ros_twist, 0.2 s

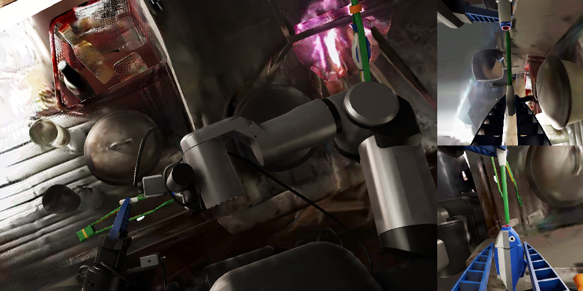R 283 50 123, 4 24 -97, 99 -16 0, 45. L 297 198 112, 85 -52 1, 1 0 -100, 13. Camera 183 9 1001, 19 -7 -98, -32 -95 0

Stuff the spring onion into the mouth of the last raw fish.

right_twist: {linear: {x: 0.003, y: -0.003, z: 0.001}, angular: {x: 0.00, y: 0.00, z: 0.00}}
right_gripper: {position: 0.000}
left_twist: {linear: {x: -0.007, y: -0.047, z: 0.002}, angular: {x: 0.00, y: 0.01, z: -0.01}}
left_gripper: {position: 0.000}
